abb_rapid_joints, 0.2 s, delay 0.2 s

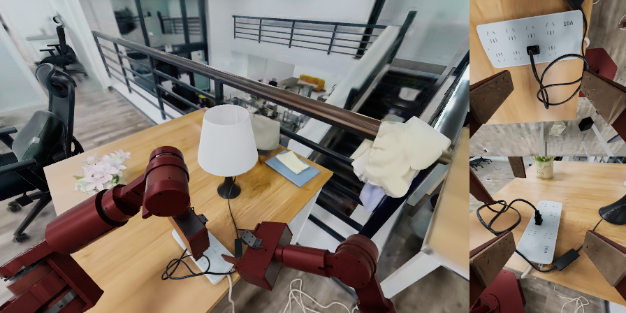R joints 153 -93 -108 -91 41 77 -31, 567 -1 126, 41 71 -57, 87 -50 0, 74. L joints -10 101 -31 -74 -60 115 -23, 558 117 148, -1 -1 -100, -76 -65 1, 74. Base. Camera 312 1 646, 78 0 -63, 1 -100 1
T_ROB_R: MoveAbsJ [152.6,-92.9,-107.9,-91.2,40.8,77.4,-31.5], vmax, fine, tool0;
T_ROB_R: g_MoveTo 74.0;
T_ROB_L: MoveAbsJ [-9.8,100.5,-30.8,-74.2,-60.4,115.2,-23.3], vmax, fine, tool0;
T_ROB_L: g_MoveTo 73.8;
Set_base [0.0,0.0,0.0];

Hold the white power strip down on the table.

Set_base [14.8,-12.8,0.9];
